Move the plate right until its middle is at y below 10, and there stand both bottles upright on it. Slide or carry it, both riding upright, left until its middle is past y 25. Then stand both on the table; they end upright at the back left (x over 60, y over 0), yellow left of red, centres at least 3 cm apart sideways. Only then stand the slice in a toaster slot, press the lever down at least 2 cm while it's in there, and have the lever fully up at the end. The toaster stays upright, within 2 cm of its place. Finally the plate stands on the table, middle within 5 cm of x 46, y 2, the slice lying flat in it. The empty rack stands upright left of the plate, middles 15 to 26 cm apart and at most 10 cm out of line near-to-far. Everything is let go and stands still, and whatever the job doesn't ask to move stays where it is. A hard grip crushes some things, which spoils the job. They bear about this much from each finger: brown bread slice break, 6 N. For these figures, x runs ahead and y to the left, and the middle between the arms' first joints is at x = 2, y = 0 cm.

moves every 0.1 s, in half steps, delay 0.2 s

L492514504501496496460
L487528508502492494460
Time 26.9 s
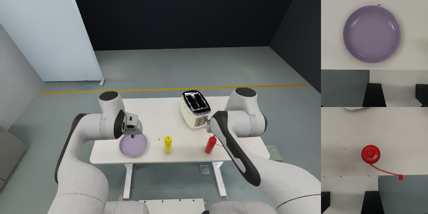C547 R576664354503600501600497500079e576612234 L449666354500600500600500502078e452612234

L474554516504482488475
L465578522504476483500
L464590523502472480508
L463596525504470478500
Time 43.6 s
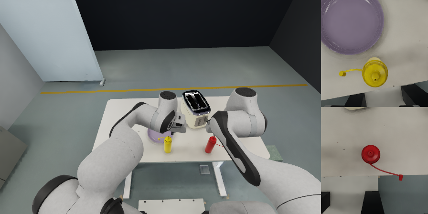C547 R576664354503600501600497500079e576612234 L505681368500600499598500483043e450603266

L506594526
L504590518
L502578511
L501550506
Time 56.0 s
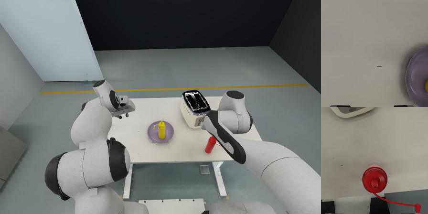C547 R575680367500600501600500492044e575606249 L436690407526597501596474510035e447605294

L502496497
L502496497
L503498495
L503498495
L501498496
L501498496
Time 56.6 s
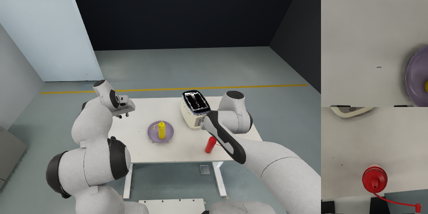C547 R575680367500600500600500492044e575606249 L437690408526597501596474509035e447605294

L501498496
L501498496
L501498496
L501498496
L501500496
L501502496
L501502496
L501502496
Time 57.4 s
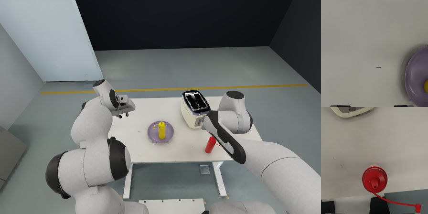C547 R575680367500600501600500492044e575606249 L437689407526597501596474509035e447605294

hold
hold
hold
hold
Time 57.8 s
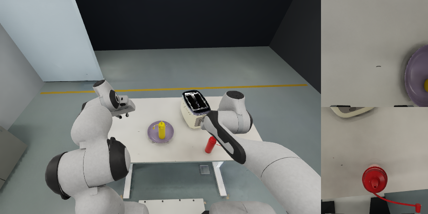C547 R575680367500600501600500492044e575606249 L437690407526597501596474509035e447605294

hold
R501516506
R502532511
R503560520
R503582527
R502590531
R503584527
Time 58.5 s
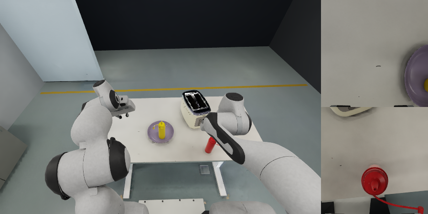C547 R575684368500600501600500492044e575606250 L437689407526597501596474509035e447605294

R502574521
R503548517
R502526514
R502512514
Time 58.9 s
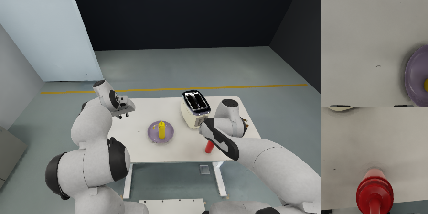C547 R575695370500600500600500492044e575604256 L437689407526597501596474509035e447605294

R501504513
R502504511
R502504511
R502504511500500500460
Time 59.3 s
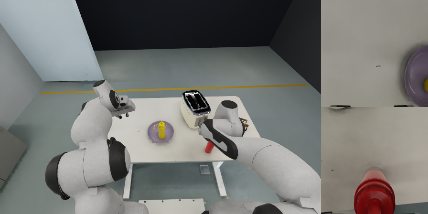C547 R575697370500600500600500491044e575604258 L437689407526597501596474509035e447605294

R501504508500500500460
R501504506500500500473
R501500506500500500492
R499500504500500500492
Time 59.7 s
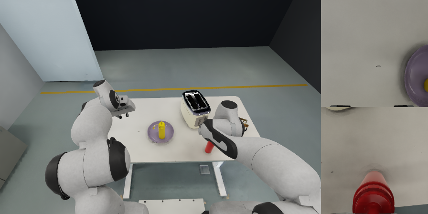C547 R575698371500600501600500491009e575604258 L437689407526597501596474509035e447605294

R499500504498500499492
R500490503
R500478503
R500452500
R501426498
R500422493
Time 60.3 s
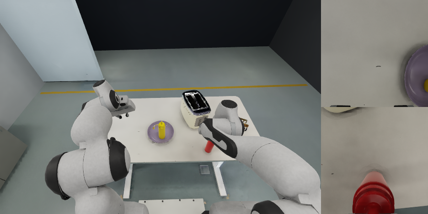C547 R575697372500600501600500491009e575604259 L437689407526597501596474509035e447605294

R501426488
R502446484
R501466481
R502478480
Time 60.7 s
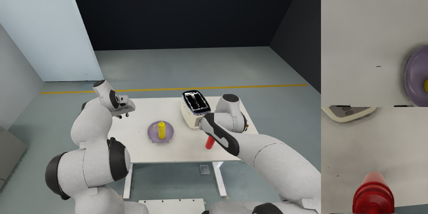C547 R575689374500600502600500491009e575604258 L437689407526597501596474509035e447605294

R502484480
R502484480
R502484480
R502484484
